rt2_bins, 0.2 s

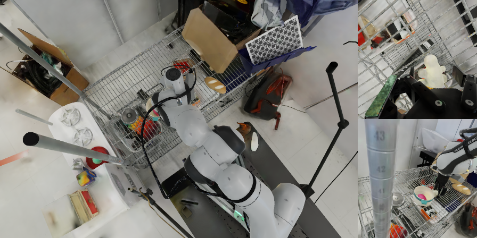R 678 -7 -24, -2 -2 -100, -86 50 1, 75. Camera 313 212 1271, 19 -13 -97, -54 -84 0

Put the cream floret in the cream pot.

0 128 128 128 127 128 128 154
